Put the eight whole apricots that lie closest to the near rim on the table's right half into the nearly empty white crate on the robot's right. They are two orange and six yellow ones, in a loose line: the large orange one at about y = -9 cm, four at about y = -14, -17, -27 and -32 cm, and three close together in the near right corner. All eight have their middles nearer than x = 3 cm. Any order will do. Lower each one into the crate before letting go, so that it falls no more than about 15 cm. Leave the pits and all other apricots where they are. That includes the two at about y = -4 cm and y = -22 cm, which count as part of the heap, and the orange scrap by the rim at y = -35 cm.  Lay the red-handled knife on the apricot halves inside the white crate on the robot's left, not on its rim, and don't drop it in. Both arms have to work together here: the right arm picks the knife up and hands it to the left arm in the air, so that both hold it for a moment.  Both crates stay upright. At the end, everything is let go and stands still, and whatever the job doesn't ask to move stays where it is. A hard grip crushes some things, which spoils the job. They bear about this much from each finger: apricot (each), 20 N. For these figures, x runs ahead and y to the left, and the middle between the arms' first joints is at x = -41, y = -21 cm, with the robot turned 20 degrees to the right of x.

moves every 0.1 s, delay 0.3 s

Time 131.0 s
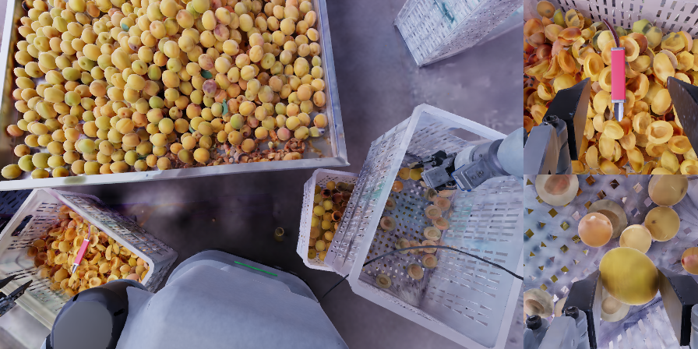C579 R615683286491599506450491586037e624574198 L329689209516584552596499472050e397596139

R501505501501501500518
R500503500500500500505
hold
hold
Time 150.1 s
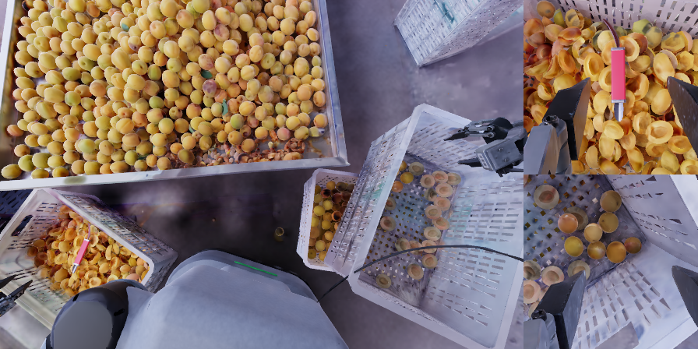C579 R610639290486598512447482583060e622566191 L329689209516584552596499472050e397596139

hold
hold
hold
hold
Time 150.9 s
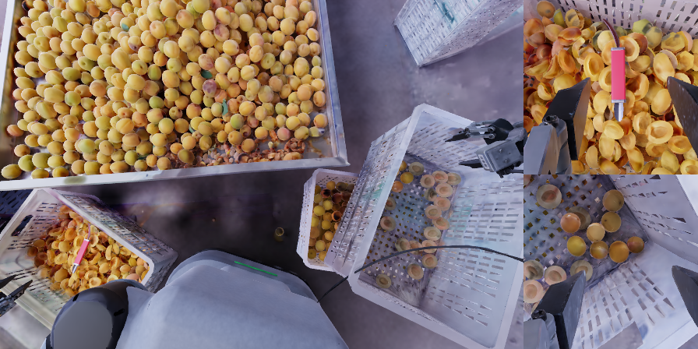C579 R610638290486598512447482583060e622566191 L329689209516584552596499472050e397596139

hold
hold
hold
hold
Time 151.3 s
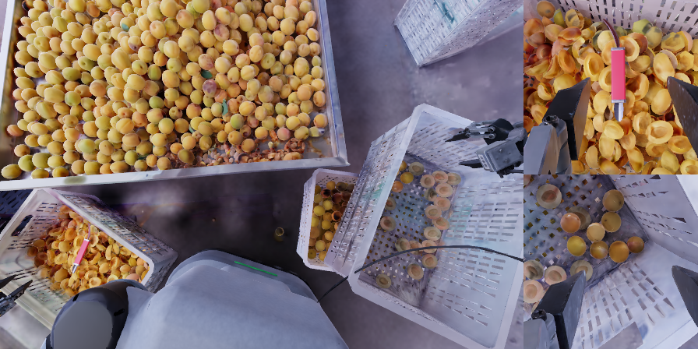C579 R610638290486598512447482583060e622566191 L329689209516584552596499472050e397596139

done
